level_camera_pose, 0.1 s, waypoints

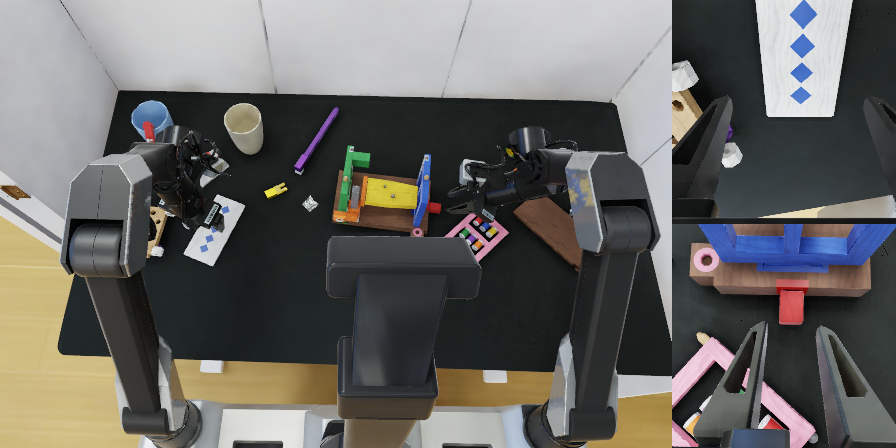R 233 911 435, -71 70 10, 14 0 99, 34. L -277 889 386, 0 100 6, 92 3 -40, 85. Camera 968, -1 92 39, 100 1 0
R558728359429570510514500599034 L431722347500600506592503460085

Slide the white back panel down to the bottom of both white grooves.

L430727343501600499592498462086
